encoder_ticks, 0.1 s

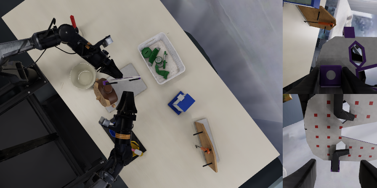R joints 18 78 -37 -42 -49 -34, 330 -76 337, 68 73 5, 23 -28 93, 45. L joints -12 94 -73 -78 57 -2, 346 6 329, 26 -90 -35, 23 -29 93, 22. Camera 348 -131 1175, 3 3 -100, 80 -60 0
2249,2934,1625,1565,1487,1656,45,1914,3116,1219,1158,2697,2021,22

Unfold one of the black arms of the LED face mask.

2281,2973,1576,1609,1512,1629,45,1914,3116,1219,1158,2697,2021,0
